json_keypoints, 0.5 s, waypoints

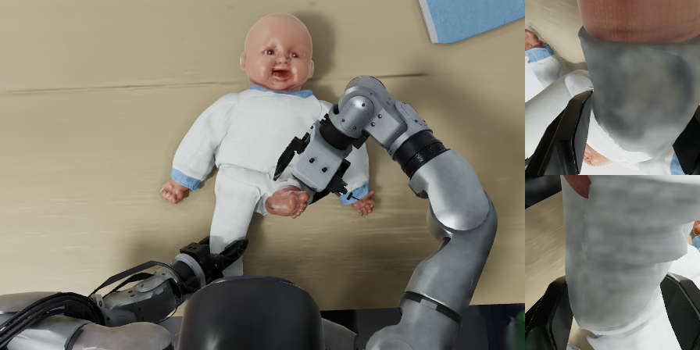R 222 -41 122, -58 48 -66, 59 81 6, 55. L 139 62 35, 47 -58 -66, 12 79 -60, 49. Camera 149 2 861, 12 1 -99, 0 -100 -1
{"right": {"points": [291.3, -98.1, 201.7, 199.5, -71.2, 120.1, 243.8, -10.7, 124.8]}, "left": {"points": [82.1, 131.2, 114.5, 143.0, 88.9, 14.1, 134.8, 34.4, 55.9]}}

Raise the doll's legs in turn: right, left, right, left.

{"right": {"points": [293.6, -96.7, 206.8, 214.9, -53.0, 125.7, 235.2, -25.2, 128.2]}, "left": {"points": [82.8, 131.0, 115.0, 142.0, 72.0, 27.8, 138.8, 50.6, 44.4]}}
